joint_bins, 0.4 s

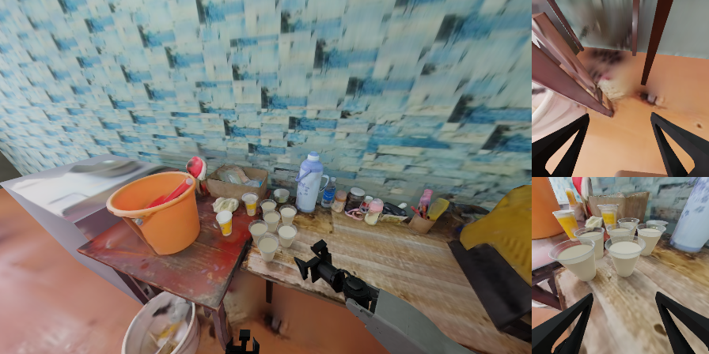R joints -5 -48 37 121 -46 -19 -17, 530 -101 83, 81 48 -33, 51 -86 -1, 89. L joints -26 5 -14 -85 2 8 -18, 376 162 -301, 79 10 -61, 1 -99 -14, 90. Torso joints -392. Base. Camera 148 60 657, 88 0 -48, 0 -100 0

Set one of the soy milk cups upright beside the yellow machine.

121 131 132 112 136 143 145 252 128 128 128 128 128 128 128 254 128 128 128 128
